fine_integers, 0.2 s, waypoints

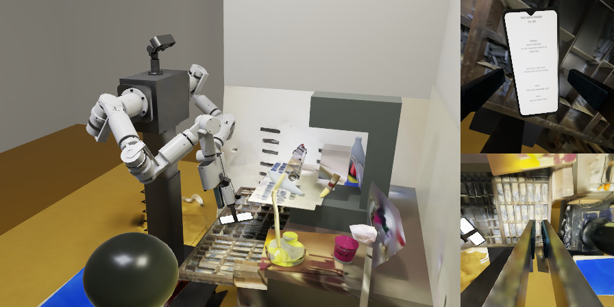R 444 -348 42, 21 -1 -98, -1 -100 0, 8. L 371 22 -207, 28 4 -96, 42 -90 8, 93. Camera 939 -1617 742, -32 88 -34, 94 34 0
44423,-34827,4204,31189,-124,3285,765,37121,2168,-20708,30131,6886,4407,9292

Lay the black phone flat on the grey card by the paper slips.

44438,-34562,4335,31229,-100,3305,608,37064,2182,-20918,30152,6978,4494,9359
